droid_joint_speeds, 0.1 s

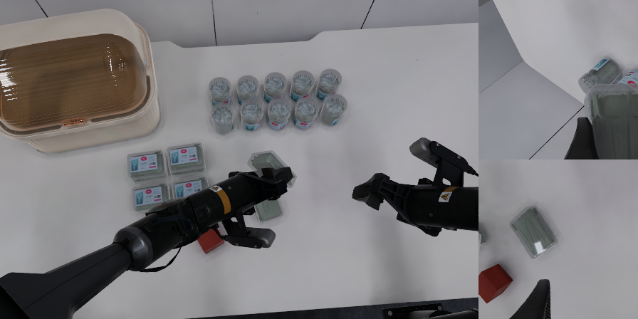R joints 4 60 -41 19 56 20, 214 -231 211, 29 34 -90, -34 -84 -43, 97. L joints -46 100 -48 39 -19 93, 288 -53 185, 42 -74 -52, 23 64 -73, 56. Camera 85 28 845, 34 -3 -94, -9 -100 0

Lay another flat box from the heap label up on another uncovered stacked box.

[0.00, 0.08, -0.05, 0.39, 0.02, -0.22, 0.03, 0.11, -0.10, 0.07, 0.30, -0.13, 0.14, 0.49]
